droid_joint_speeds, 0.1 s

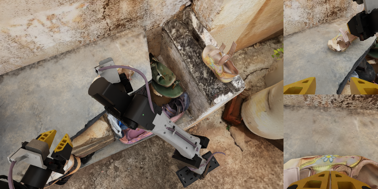R joints 33 118 151 -71 36 18, 458 -50 79, 86 -14 -49, -11 -99 8, 0. L joints 14 75 98 -46 57 18, 331 167 128, 69 -69 -21, -70 -71 1, 35. Camera 147 -12 650, 32 -16 -93, -48 -87 -2

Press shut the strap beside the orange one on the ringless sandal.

[0.23, 0.09, -0.10, 0.17, 0.31, 0.08, 1.00, 0.00, 0.00, 0.00, 0.00, 0.00, 0.00, 0.64]
